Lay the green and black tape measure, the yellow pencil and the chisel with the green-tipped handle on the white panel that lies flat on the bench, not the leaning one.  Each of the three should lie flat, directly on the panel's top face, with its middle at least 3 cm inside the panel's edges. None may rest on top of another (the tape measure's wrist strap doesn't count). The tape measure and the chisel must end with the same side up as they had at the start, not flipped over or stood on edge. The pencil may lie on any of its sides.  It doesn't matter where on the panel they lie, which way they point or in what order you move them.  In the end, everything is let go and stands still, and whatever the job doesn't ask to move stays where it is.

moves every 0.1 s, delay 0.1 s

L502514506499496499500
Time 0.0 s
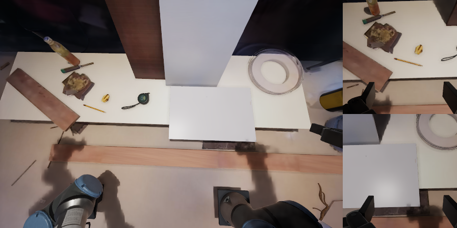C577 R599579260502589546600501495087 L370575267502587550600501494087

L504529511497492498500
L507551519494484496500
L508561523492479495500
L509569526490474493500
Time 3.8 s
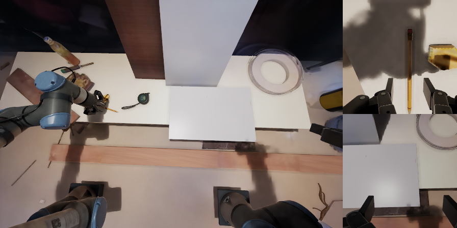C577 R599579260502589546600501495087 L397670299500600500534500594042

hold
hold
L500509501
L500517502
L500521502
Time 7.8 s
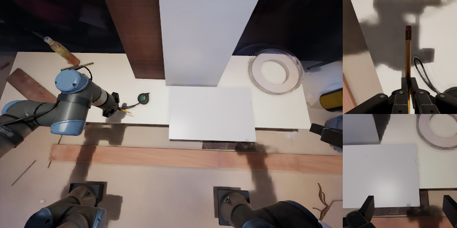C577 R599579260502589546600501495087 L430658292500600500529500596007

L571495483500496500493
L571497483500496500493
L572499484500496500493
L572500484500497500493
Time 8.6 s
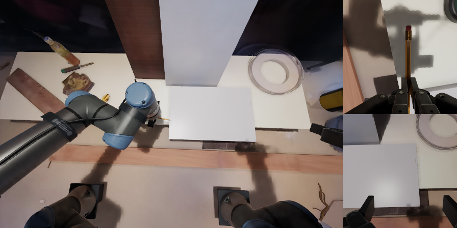C577 R599579260502589546600501495087 L482656280500600500521500598007

L571502484500497500493
L570504484
L563510486500497500493
L557515487
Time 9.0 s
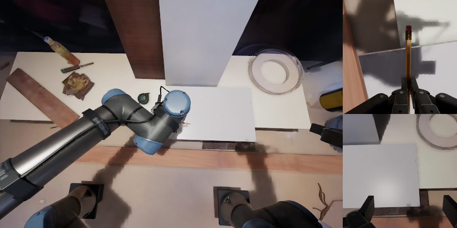C577 R599579260502589546600501495087 L508657274500600500517500599007

L539525491
L527531493
L511532497
L505529498
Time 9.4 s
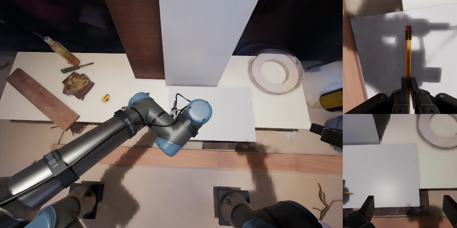C577 R599579260502589546600501495087 L522666271500600500516500599007

L500520500
L500516500
L500508500
L499504500
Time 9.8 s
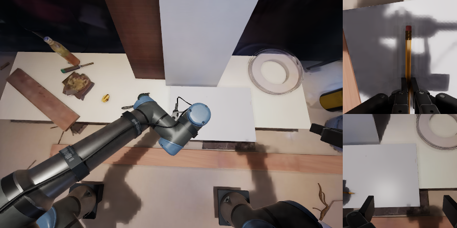C577 R599579260502589546600501495087 L523673271500600500516500599007

hold
hold
hold
L500500500500500500521
L500500500500500500521
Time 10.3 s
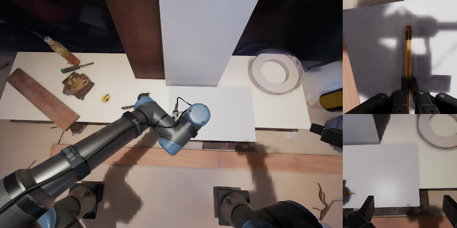C577 R599579260502589546600501495087 L523674271500600500516500599007

L500489500500500500521
L500477500500500500510
L486461506500499499500
L471454512
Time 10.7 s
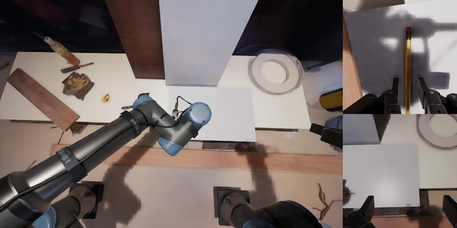C577 R599579260502589546600501495087 L522671270499600500516500599028

L449463520500497498500
L438476523500497498500
L430489526500496497500
L430493526501496497500
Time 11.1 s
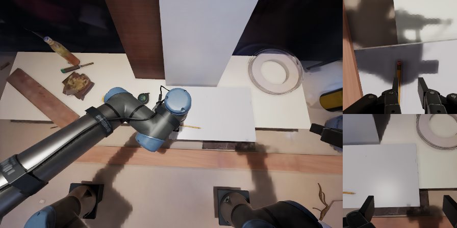C577 R599579260502589546600501495087 L507658276501600500513500599028

L429497527501496497500
L429498527501496497500
L429498527500495497505
L430498527500495497505
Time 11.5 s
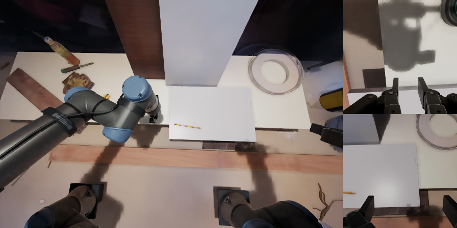C577 R599579260502589546600501495087 L478656287505600501507499600028

L429498527500495497506
L429498527501495497500
L429498526501494496500
L430498527501494496500
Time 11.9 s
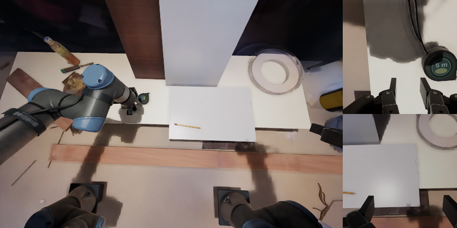C577 R599579260502589546600501495087 L451656297509600502500498600034

L429498527500494496500
L429498527500494497500
L429498526500494497500
L429498527501495497500
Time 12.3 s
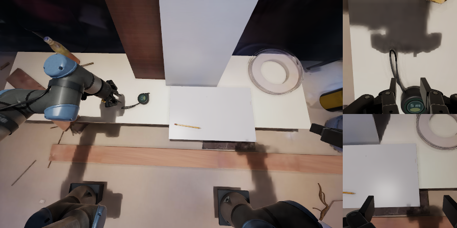C577 R599579260502589546600501495087 L429655305513599502493498600034

L429498528501495496505
L429499528501494496505
L429499528500494496505
L429499527500494497500
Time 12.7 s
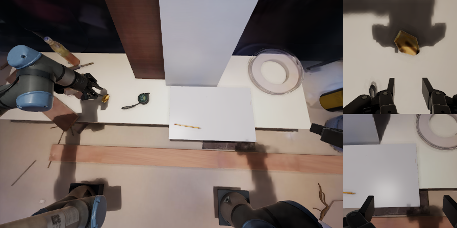C577 R599579260502589546600501495087 L403655315518598504486498599038

L429498527500495497500
L429498527501494496500
L429499528501495496500
L428499527501495496500
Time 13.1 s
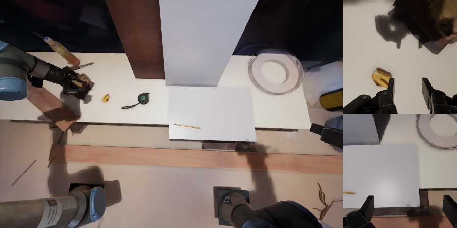C577 R599579260502589546600501495087 L373654326522597507478498598039

L429499529500495497500
L430499530500495497500
L432501535500495497505
L434502537500496497505
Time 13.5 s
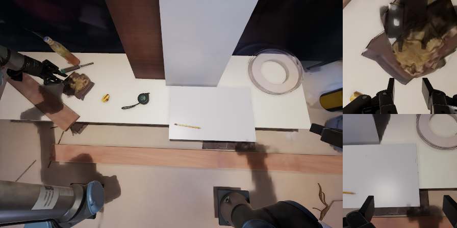C577 R599579260502589546600501495087 L348654337526596508472499596039

L443504547500496498506
L450506555500496498500
L466517555501496498500
L475526549501497498500
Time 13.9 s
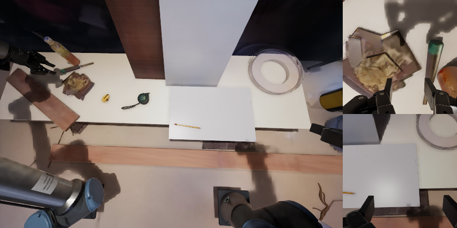C577 R599579260502589546600501495087 L329655351527596510467500595045

L489531530
L494529517
L500518504
L500509502
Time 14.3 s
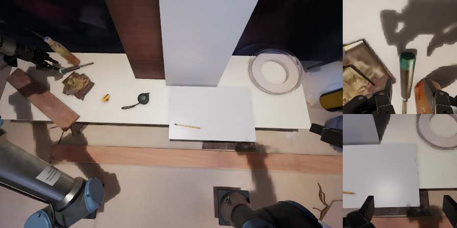C577 R599579260502589546600501495087 L322665364529595511465499594045

hold
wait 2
L503511501
L506520502499501500500
L506526502
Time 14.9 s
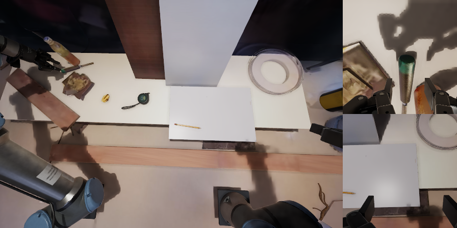C577 R599579260502589546600501495087 L323668365529595511465500594045

L504525502500502500500
L501518501
L501514500
L500506500500500500460
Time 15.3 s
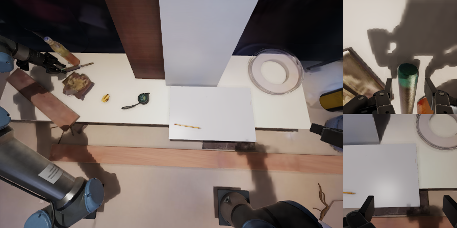C577 R599579260502589546600501495087 L324676365529595511467500594045

L500503500500500500460
L500500500500500500460
L500500500500500500472
L500500500500500500476
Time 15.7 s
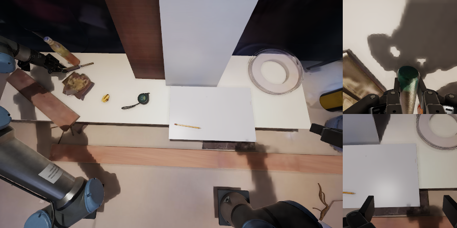C577 R599579260502589546600501495087 L324677365529595511467500594024

L500499500500500500476
L501491499500500500476
L501482499
L502468496
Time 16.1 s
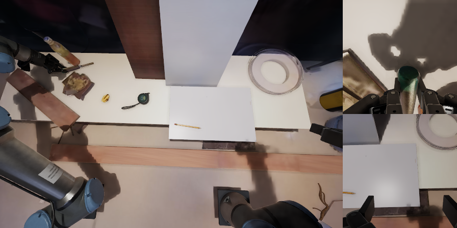C577 R599579260502589546600501495087 L324676365529595510467500594023

L502461493
L503461490
L503467489
L502480493
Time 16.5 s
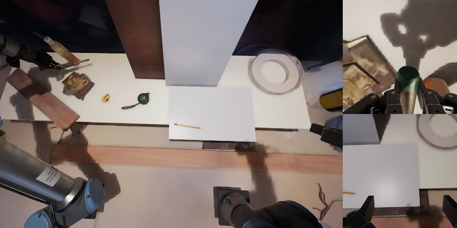C577 R599579260502589546600501495087 L325663362529595510467500594023

L501490497
hold
hold
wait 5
L504496484
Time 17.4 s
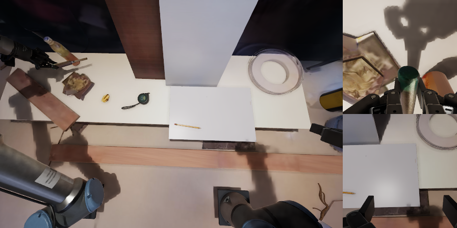C577 R599579260502589546600501495087 L326660361529595511467500594023

L509492467
L524488450500501500490
L535487445500502500490
L551489449
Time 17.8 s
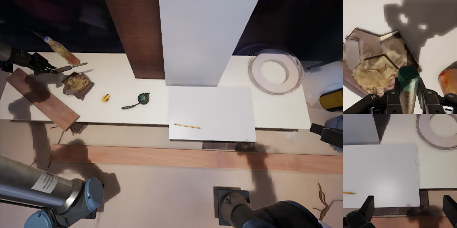C577 R599579260502589546600501495087 L331657349529595510467500594023

L560491457500503500490
L569495471500503500490
L572497478500504500490
L575499486500503500490
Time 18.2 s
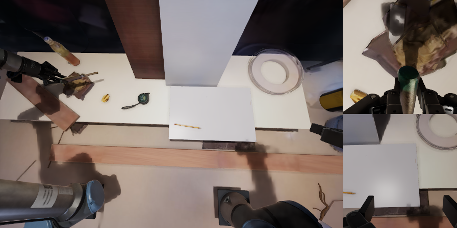C577 R599579260502589546600501495087 L353654334530595509471500596023

L576500488500503500490
L577500490500503500490
L577500490500504500490
L577500490500504500490
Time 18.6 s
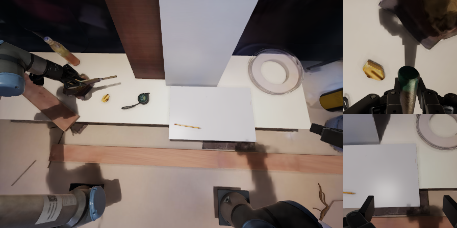C577 R599579260502589546600501495087 L381654329530595508475500597023

L577501490500504500490
L576501490500503500490
L576501490500504500490
L577501489500504500490
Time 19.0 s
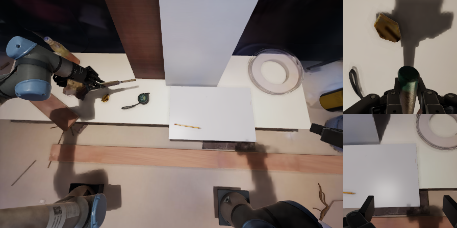C577 R599579260502589546600501495087 L405654326530595506479500598023

L576501489500504500490
L576502489500503500490
L576502490500503500490
L577501491500504500490
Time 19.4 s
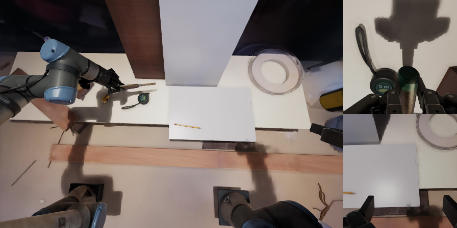C577 R599579260502589546600501495087 L433654322530595505484500599023

L576501491500504500490
L576501491500504500490
L576501490
L577502490500503500490
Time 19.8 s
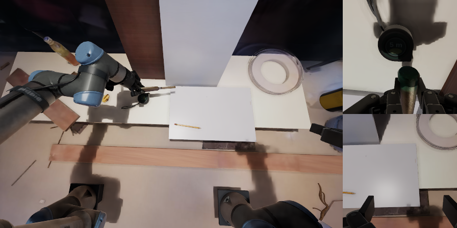C577 R599579260502589546600501495087 L464654318530595504489500599023

L577502490500503500490
L576503491500503500490
L576503491499502500490
L569509491499502500490
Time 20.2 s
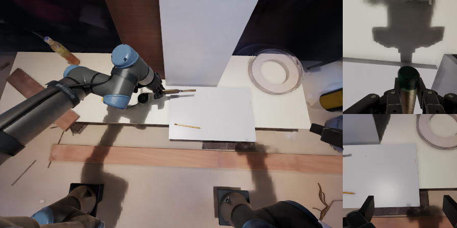C577 R599579260502589546600501495087 L492654315531595503492500600023

L563514491
L546525493500501500490
L534532496
L516535499
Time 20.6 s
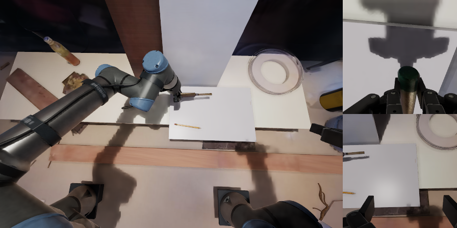C577 R599579260502589546600501495087 L513660312531595502494500600023

L508531500
L501523500
L500518499
L500510499
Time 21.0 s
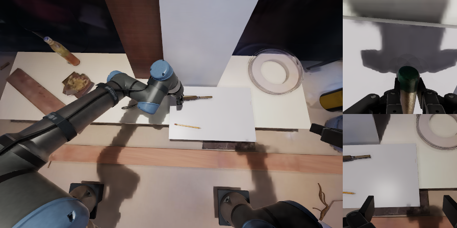C577 R599579260502589546600501495087 L516669312531595502494500600023

L500506499
L500503500
L500502500
hold
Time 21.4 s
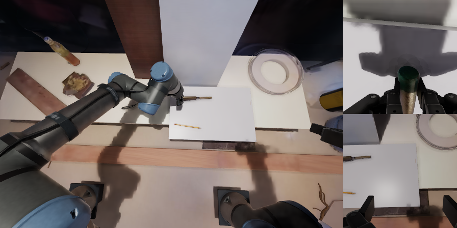C577 R599579260502589546600501495087 L516671311531595502494500600023

hold
hold
L501500500500501500527
L500500500500501500527
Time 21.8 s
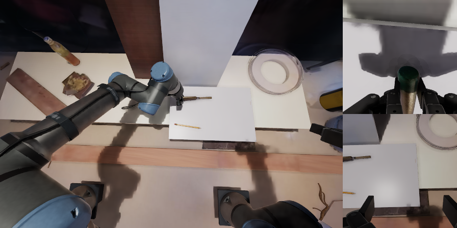C577 R599579260502589546600501495087 L516672311531595502494500600023

L500490500500500500527
L500480500500500500518
L489464501500500500508
L478455501500500501500
